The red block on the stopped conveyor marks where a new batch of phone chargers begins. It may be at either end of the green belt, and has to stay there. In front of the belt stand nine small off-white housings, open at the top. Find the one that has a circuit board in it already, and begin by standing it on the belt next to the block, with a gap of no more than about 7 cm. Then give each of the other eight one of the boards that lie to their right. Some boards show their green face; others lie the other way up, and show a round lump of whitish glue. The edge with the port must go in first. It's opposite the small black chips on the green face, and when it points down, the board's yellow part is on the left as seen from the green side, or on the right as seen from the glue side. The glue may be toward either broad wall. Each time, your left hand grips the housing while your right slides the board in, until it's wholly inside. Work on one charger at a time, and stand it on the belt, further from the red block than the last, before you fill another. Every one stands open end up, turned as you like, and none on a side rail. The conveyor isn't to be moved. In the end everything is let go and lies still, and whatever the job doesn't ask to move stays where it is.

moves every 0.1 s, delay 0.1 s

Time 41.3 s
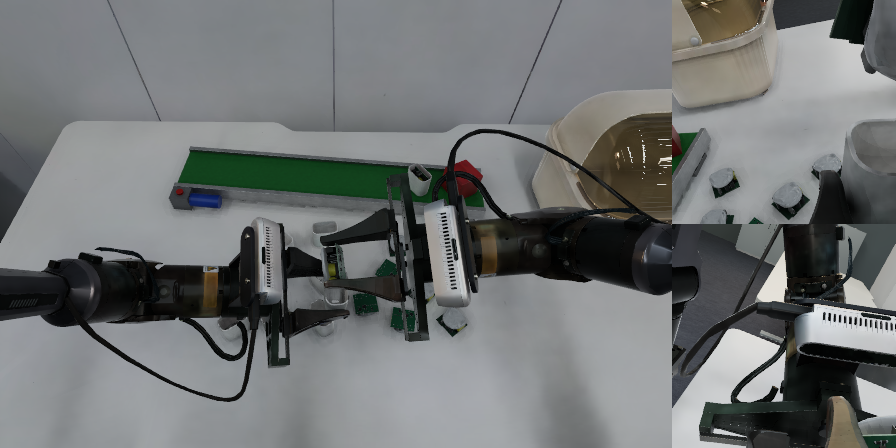C555 R497595305401511496492461592037 L503618309595527514508521403046

L501497499
L501497499
L501497499
L501497499
L501497499
L501497500
L501498500
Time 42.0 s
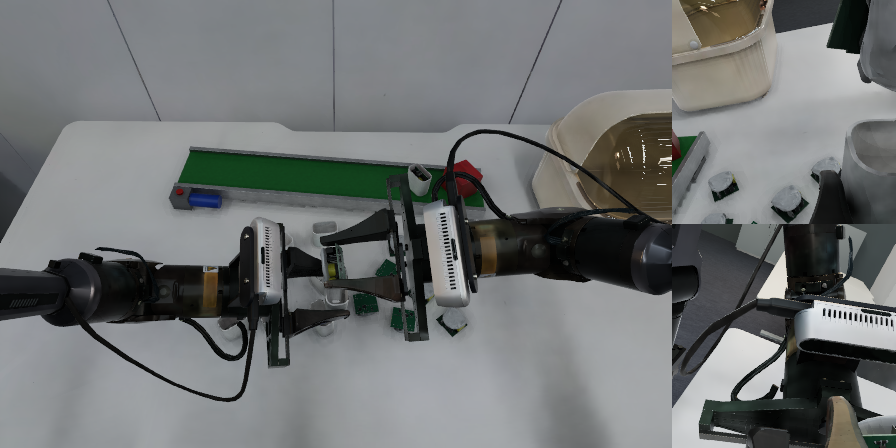C555 R497595305401511496492462592037 L503618309596526513508521403046

hold
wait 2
R502497496501501501490 L503497497501502500490
R505494492502503502490 L505495494501503499490
R508492486505505504490 L508491491502505498490
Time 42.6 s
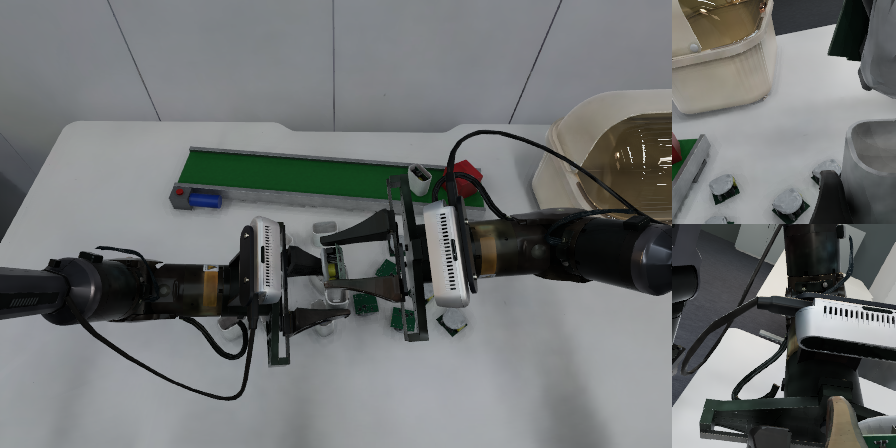C555 R497595304401511497493462592037 L503617309596525513507522403046

R510490483506505505490 L510488488503506498490
R508491486506504505490 L509489489503506498490
R507492488505504504490 L508489489502505498490
R507493489505503504490 L508489491502505498490
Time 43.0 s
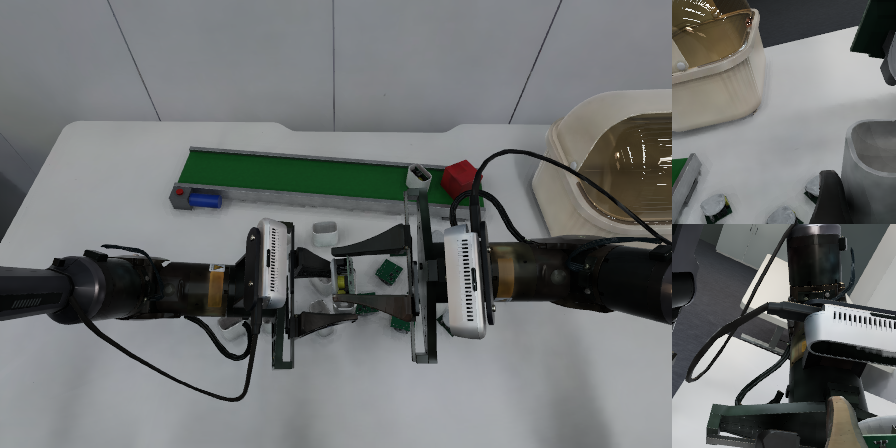C555 R499594300400507502499457590037 L505615306597524508502524403046

R507494489505503503490 L507490491502504498490
R506495490505503503490 L506490492502504498490
R505495492504502503490 L505492493502503499490
R505497493503502503490 L505492494502503499490
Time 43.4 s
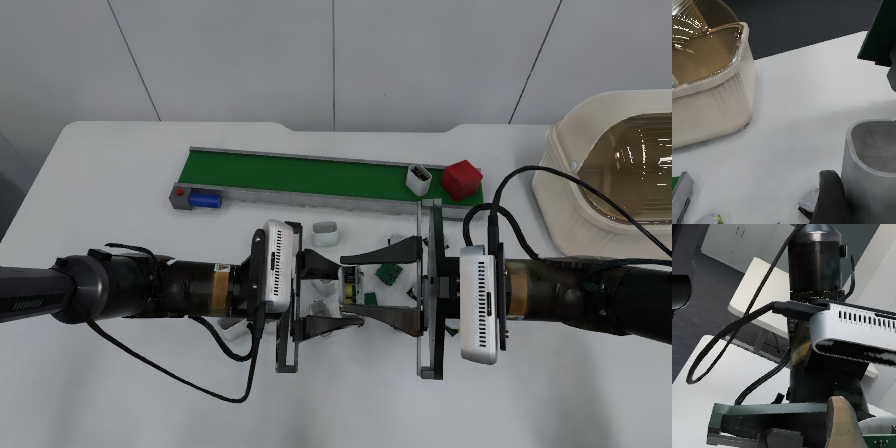C555 R501593297400504506504453588037 L507613304597522504498526403046

R505498493503501503490 L505492493501503499490
R504498493503500503490 L504493495
R502497494502500502490 L503494496
R501495495 L502495497
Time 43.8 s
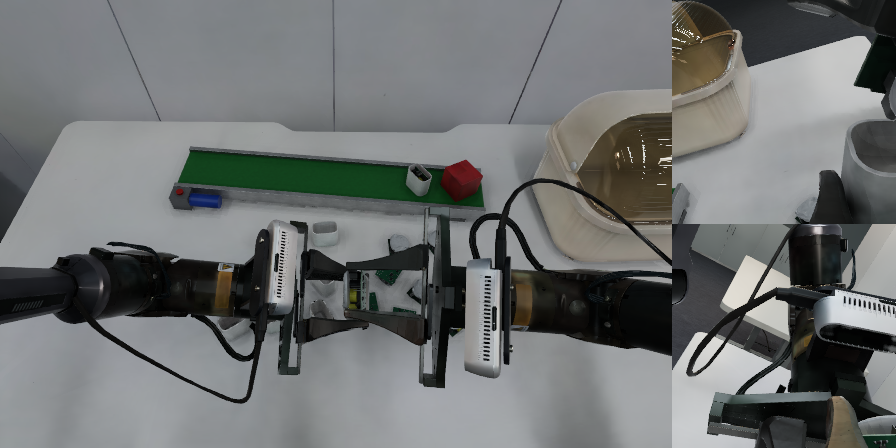C555 R502594297400503508506451587037 L509612303598522502496527404046

R501495496 L501496497
R502496496 L501496498
R502496496 L501496498
R502496497 L501496498
R501496497 L501496498
R501496497 L501496498
R501496497 L501497498
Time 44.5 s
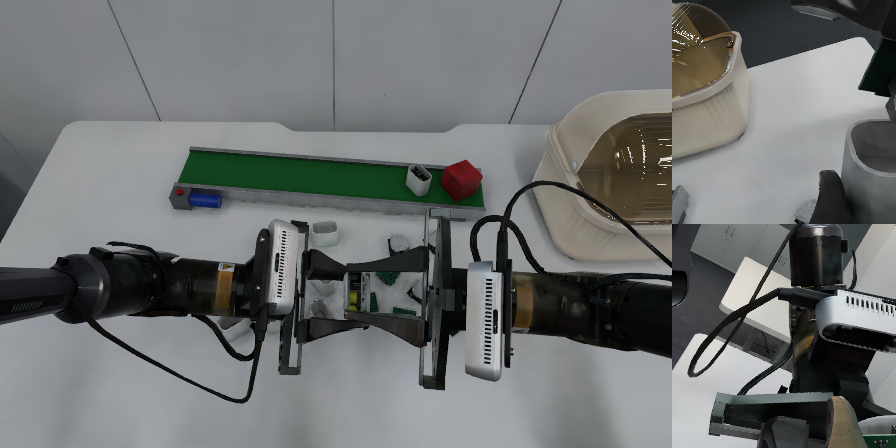C555 R502594296400502509506451587037 L509612303598521502496527404046

R501496497 L500498499
R501496497
R501496497
R501497497
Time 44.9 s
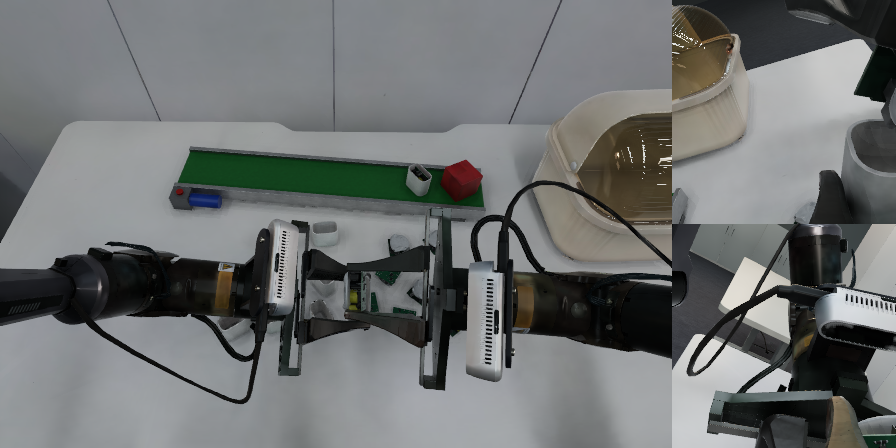C555 R502593296400502509507450587037 L509611302598521501496527404046

R501498498
R500499498
R500499498
R500499498
R500499498
R500498499
R500498499
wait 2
R501501500500498502490
R501504500500497503490
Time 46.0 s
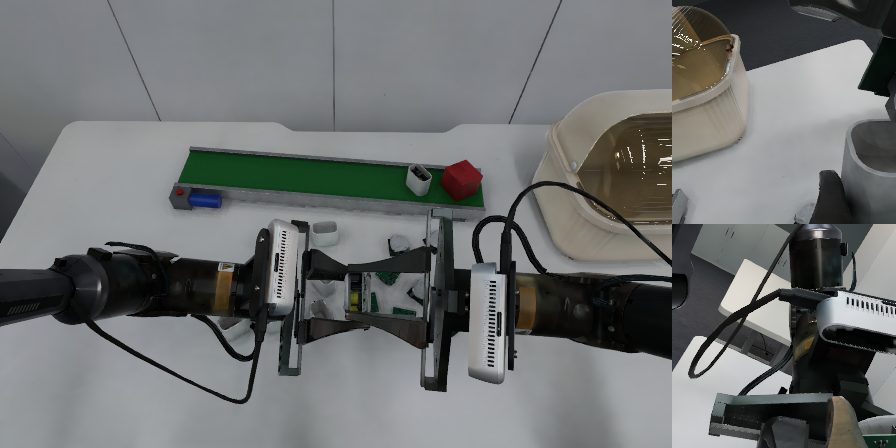C555 R502593296400501508506450586037 L509611302598521501496527404046

R501507501500498503490
R501511502
R501512502
R500512503497501499490
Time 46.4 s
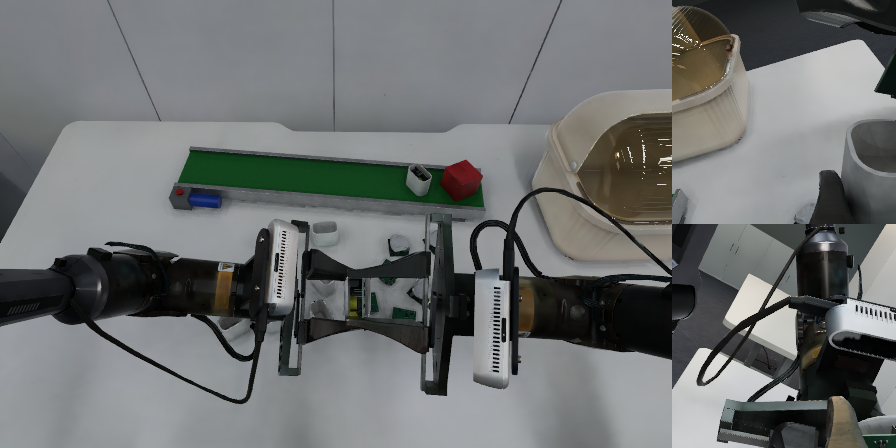C555 R502593294400497505505450586037 L509611302598521501496527404046

R500512506492501500490
R500511508488502500490
R501509507488502500490
R501509508488501500490
